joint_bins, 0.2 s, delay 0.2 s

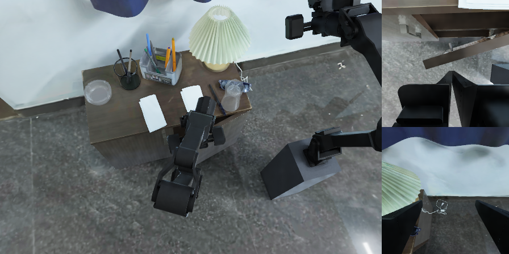R joints 0 70 75 -44 1 -1, 353 -232 284, 77 -2 -64, 0 -100 2, 86. L joints -30 67 26 -42 -5 -27, 150 160 -5, 13 2 -99, -4 -100 -3, 0. Camera -165 266 900, 39 -11 -91, -26 -97 1

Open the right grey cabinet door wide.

128 128 128 128 128 128 254 133 134 132 127 130 138 0
